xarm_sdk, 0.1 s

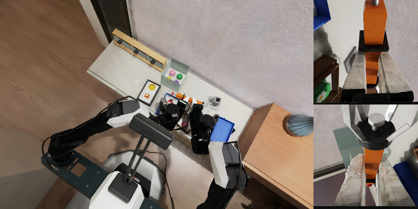R 490 -84 87, 81 44 -38, -38 -10 -92, 21. L 484 -51 85, 92 -9 -37, 38 9 92, 18. Camera 203 -33 888, 22 13 -97, 50 -87 0
right.set_servo_cartesian([490.1, -83.5, 87.1, -112.7, 5.3, -63.7])
right.set_gripper_position(176)
left.set_servo_cartesian([484.3, -50.9, 85.3, 112.2, 7.0, 87.2])
left.set_gripper_position(151)

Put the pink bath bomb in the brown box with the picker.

right.set_servo_cartesian([490.1, -83.5, 87.1, -113.0, 4.9, -63.7])
right.set_gripper_position(283)
left.set_gripper_position(69)
